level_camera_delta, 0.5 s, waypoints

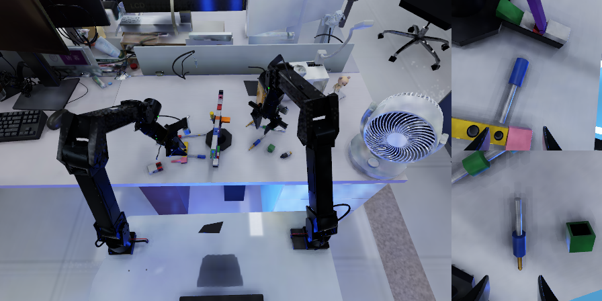R 128 764 587, -18 97 -18, 72 0 -70, 35. L -166 777 506, 62 78 -8, 21 -26 -94, 38. Camera 835, -1 84 54, 100 1 0

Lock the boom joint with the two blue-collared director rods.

R500500500500500500501 L519499507531537483499
